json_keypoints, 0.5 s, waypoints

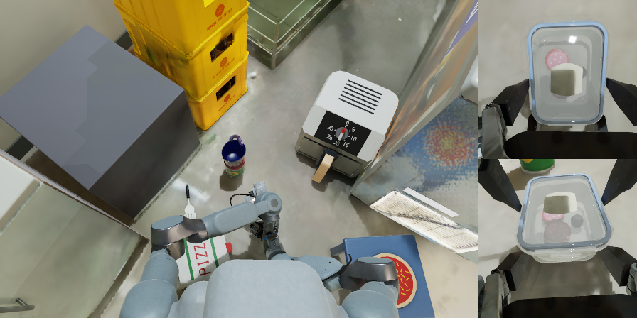R 377 -46 14, 76 22 -61, 28 -96 0, 82. L 412 -36 47, 21 6 -98, 28 -96 0, 91. Camera 74 31 1449, 37 2 -93, 2 -100 -1
{"right": {"points": [285.9, -72.1, 87.7, 362.9, 3.3, 14.3, 391.0, -95.0, 14.1]}, "left": {"points": [386.6, -43.3, 164.4, 427.4, -89.1, 47.2, 395.8, 17.6, 47.3]}}

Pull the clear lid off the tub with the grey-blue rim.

{"right": {"points": [285.6, -70.7, 88.6, 368.2, -14.6, 15.2, 385.2, -73.6, 14.9]}, "left": {"points": [387.7, -42.1, 182.9, 422.8, -68.4, 65.7, 402.7, -0.6, 65.8]}}
